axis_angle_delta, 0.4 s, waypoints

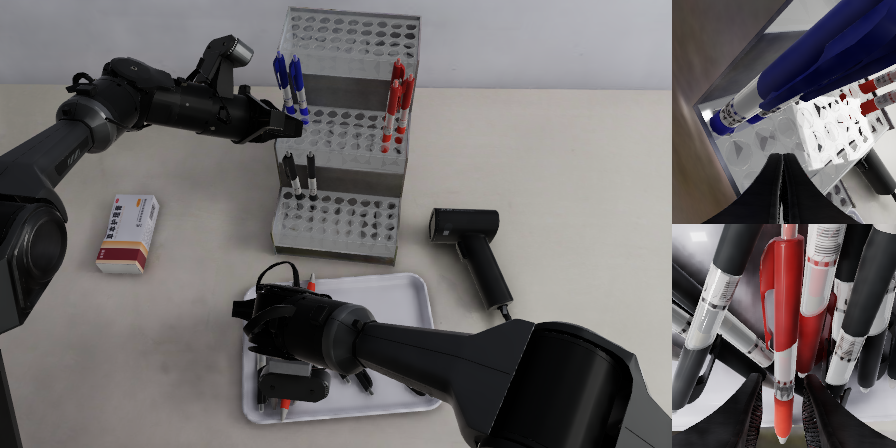R 288 68 33, 40 -4 -92, 7 100 -2, 22. L 505 96 165, 30 -78 -55, -52 -62 58, 0. Camera 12 5 718, 52 4 -85, 4 -100 -2

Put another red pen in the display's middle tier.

right position: 0.5 0.1 -0.3; rotation: 0.94 -0.07 -0.33 0.9; gripper: 2.3
left position: -0.1 0.1 -0.9; rotation: 0.63 0.77 0.03 1.6
